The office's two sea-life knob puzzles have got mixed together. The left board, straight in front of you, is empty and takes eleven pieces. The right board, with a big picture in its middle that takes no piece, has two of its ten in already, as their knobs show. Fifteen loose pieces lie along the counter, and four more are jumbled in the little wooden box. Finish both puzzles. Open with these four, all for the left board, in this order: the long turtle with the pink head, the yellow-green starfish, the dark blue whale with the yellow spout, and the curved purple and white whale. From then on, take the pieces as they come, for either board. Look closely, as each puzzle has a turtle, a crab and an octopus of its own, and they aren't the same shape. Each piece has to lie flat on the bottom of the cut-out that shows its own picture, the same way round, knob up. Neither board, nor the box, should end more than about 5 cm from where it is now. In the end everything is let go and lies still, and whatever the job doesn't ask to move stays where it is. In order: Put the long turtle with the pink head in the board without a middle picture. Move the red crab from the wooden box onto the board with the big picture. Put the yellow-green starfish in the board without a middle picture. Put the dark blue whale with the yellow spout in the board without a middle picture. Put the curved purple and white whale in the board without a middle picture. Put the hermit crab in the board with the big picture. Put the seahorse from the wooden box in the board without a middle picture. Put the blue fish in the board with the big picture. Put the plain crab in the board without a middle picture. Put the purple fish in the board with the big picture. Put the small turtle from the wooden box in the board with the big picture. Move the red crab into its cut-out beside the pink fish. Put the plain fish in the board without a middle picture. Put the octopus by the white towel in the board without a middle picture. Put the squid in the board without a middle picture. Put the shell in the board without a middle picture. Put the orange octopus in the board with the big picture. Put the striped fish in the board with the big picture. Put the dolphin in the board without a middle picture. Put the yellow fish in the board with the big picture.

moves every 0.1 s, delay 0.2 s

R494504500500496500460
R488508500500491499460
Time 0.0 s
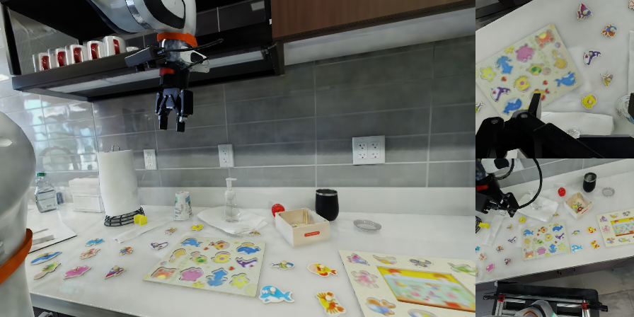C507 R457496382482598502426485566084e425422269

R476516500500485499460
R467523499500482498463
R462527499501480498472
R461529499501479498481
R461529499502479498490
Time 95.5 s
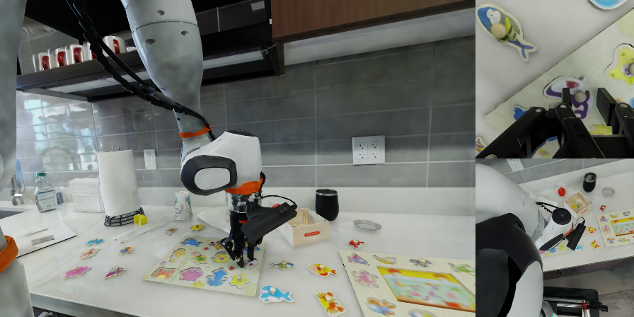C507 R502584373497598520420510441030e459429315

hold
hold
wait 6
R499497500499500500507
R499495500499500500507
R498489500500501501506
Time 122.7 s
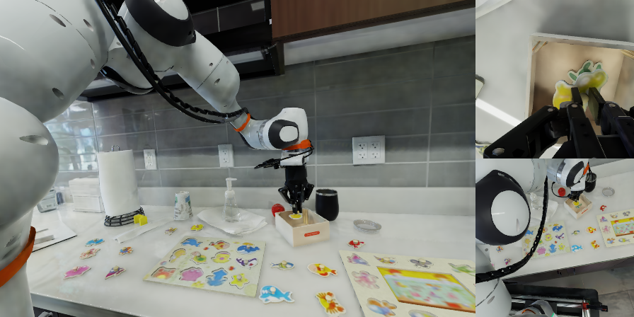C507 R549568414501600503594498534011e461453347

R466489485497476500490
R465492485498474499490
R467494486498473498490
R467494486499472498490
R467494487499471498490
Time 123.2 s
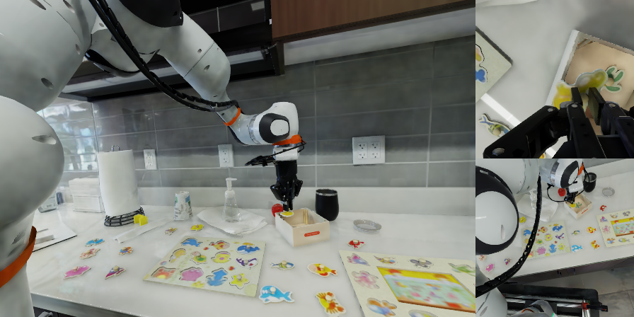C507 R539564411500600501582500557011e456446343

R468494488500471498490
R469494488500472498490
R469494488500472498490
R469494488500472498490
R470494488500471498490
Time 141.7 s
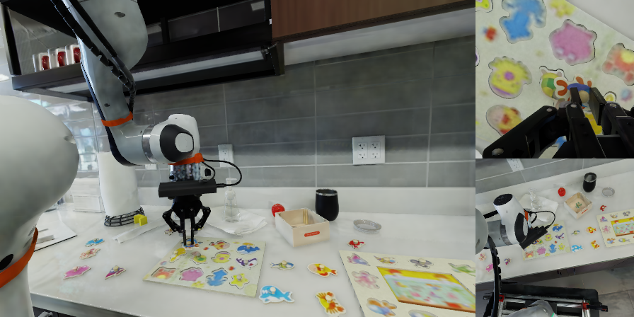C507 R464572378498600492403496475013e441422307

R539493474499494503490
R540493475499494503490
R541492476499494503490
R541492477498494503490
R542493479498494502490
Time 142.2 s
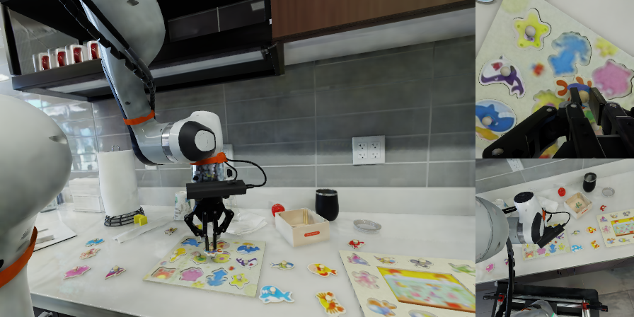C507 R481572370498600490404495471013e445422305

R543494479498494502490
R543496480497494502490
R544498479497494502490
R545499480497494502490
R545500480497494502490
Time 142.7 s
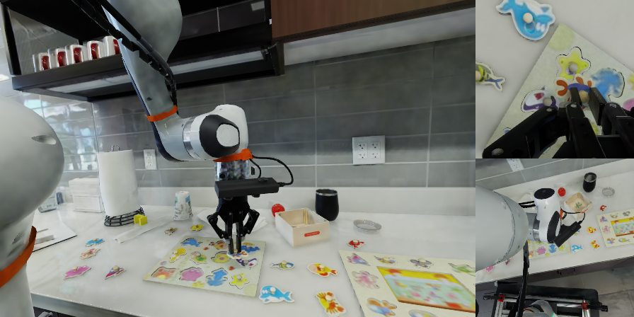C507 R497570363498599490406494468013e448423304

R545500480497493503490
R545500480497493503490
R544500481497493503490
R544500482497493504490
R543500483497493504490
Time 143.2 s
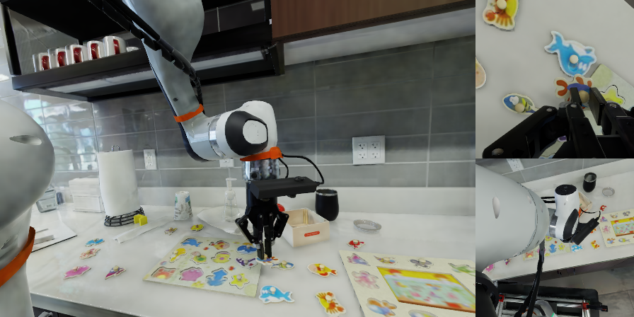C507 R515570356499599487408494462013e452424308

R543500483497493504490
R543501483498494504490
R543501484498494504490
R543501484498494504490
R543501484498494504490
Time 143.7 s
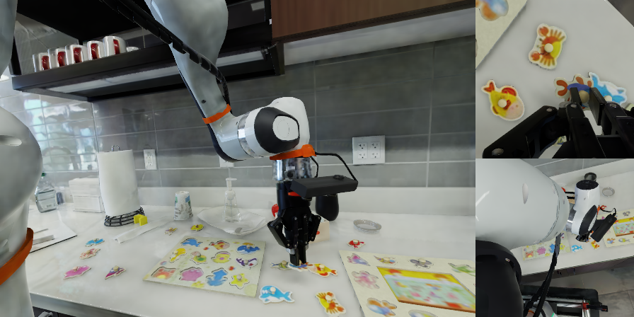C507 R533570348500599484410492456013e457427313

R543502484498494505490
R543503484498493505490
R543505485499493505490
R542507487499494504490
R528507493500495504490
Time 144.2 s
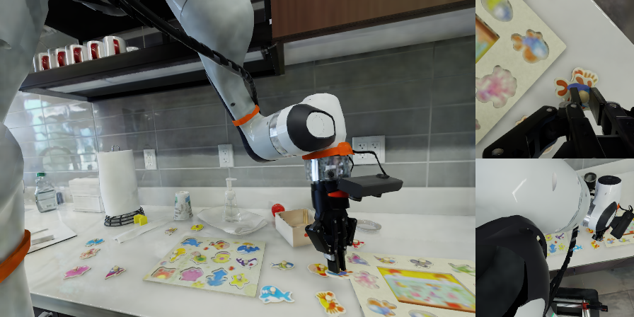C507 R548570342500598480413491452013e463431318

R523511495500496505490
R518514498500496505490
R517515498501496505490
R513513499501497505490
R508514500501497504490
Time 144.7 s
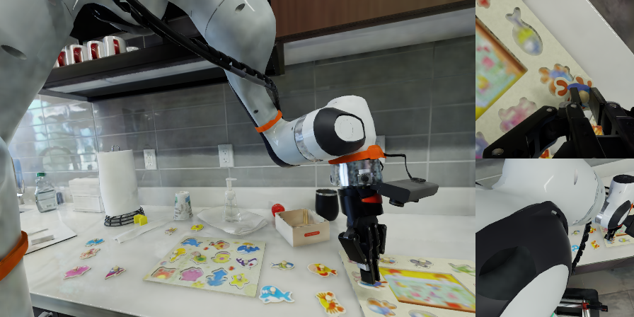C507 R561572336501597478415489448013e471437322

R504514502502497504490
R500514504502497504490
R500513505503497504490
R500512505503498503490
R500512505503498503490
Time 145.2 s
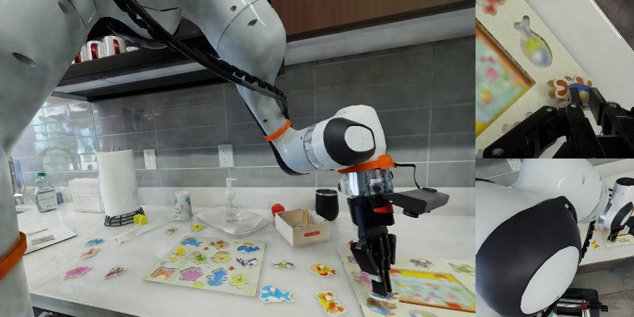C507 R566577334501597475417487446013e475441325

R500512505503498503490
R500510505504498502490
R500508505504499502490
R500505505504499502490
R500504505504499502490
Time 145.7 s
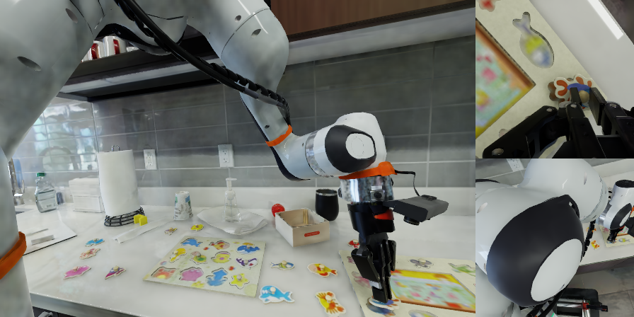C507 R566580334500597474418485445013e476443326

R499503505504499502490
R499503505504499502490
R499502504503499502490
R500501503
hold
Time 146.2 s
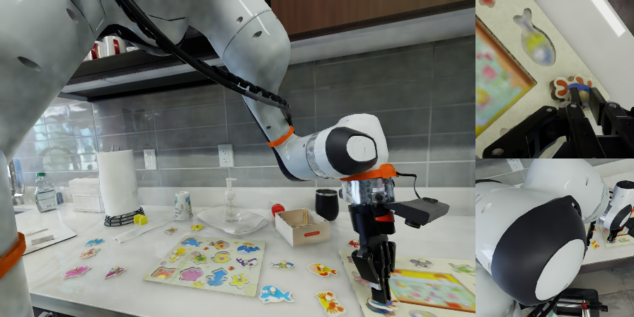C507 R566581335499597476418485445013e477443326

hold
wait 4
R499503499
R499506500
R499507500
R500507500
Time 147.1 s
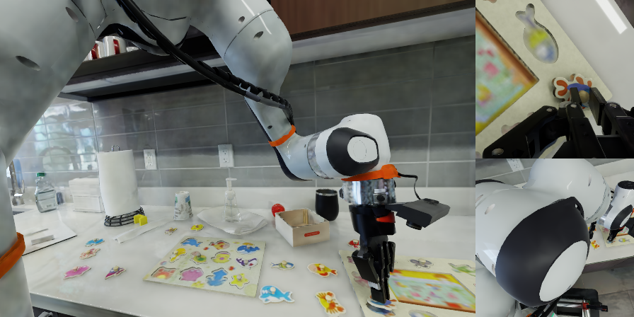C507 R566581336498597478419486444013e478444325

R501505501
R502503502
R502502503
R502501504
R502501504
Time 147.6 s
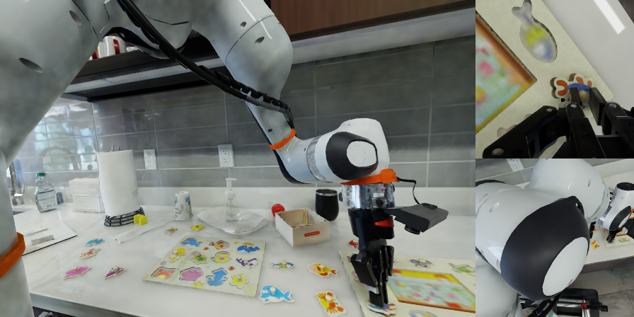C507 R565583336497597477419484444013e478445326

R502500504
R502500503501500499514
R501501502501500499505
R501501501501500499505
hold
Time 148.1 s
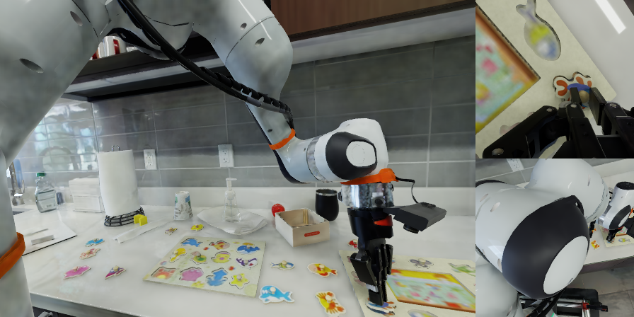C507 R565583337498597477419485443016e478445327

hold
hold
hold
hold
hold
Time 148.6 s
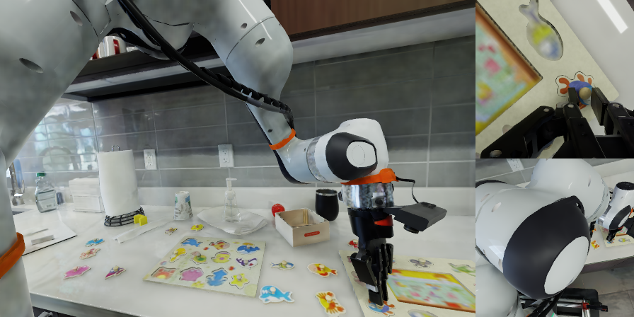C507 R566583337498598478419486443017e479445326

hold
hold
R498499500500500500512
R498499500500500500512
R498499500500500500510
R499498500
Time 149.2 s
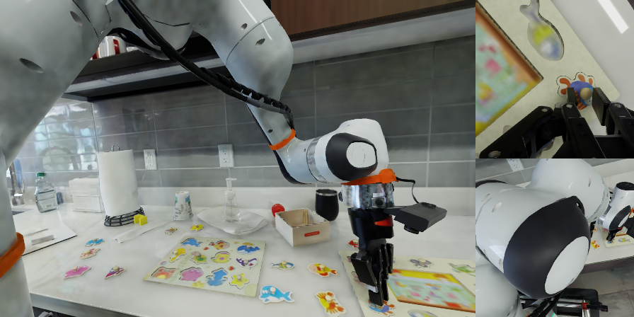C507 R566584337498598478419486443023e479445326

R499498500
R499498500
R499498500
R499498500
R499498500
R499498500
R499498500
R499498500
R499498500
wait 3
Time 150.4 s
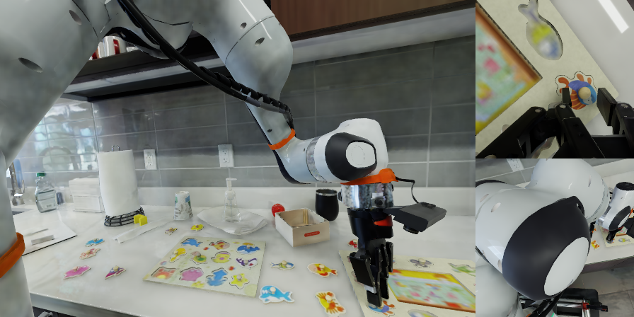C507 R566583337498598478419486443029e478445326

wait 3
R501498499
R501496499
R501489499
R500484499
R491480500501505500500
R481479501502510501500
R470483502505517501500
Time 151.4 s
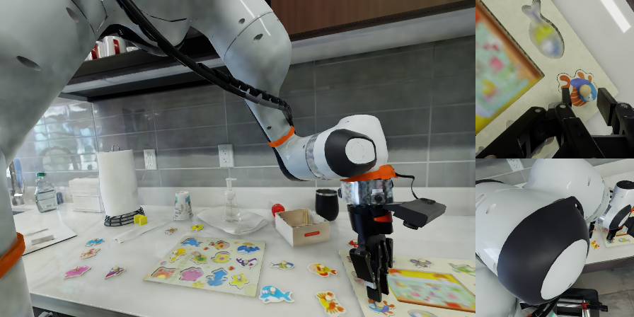C507 R566581338500598479419488443029e477443325

R463488504507521500500
R459492505508524500500
R460495506509525498500
R461499506510525497500
R464502506509525496500
